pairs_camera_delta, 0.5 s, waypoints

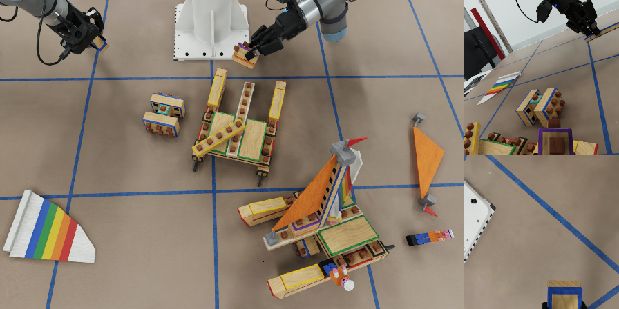R -397 -335 882, 14 3 99, -70 71 7, 31. L 45 -294 863, -83 53 16, -26 -62 74, 32. Camera 816, 5 -41 -91

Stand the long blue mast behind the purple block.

R: position x=+159 y=+102 z=-90 rotation rx=+16.1 ry=+26.6 rz=+36.8 grip=-31 | L: position x=-8 y=-2 z=+0 rotation rx=-0.8 ry=-0.3 rz=+0.4 grip=-32
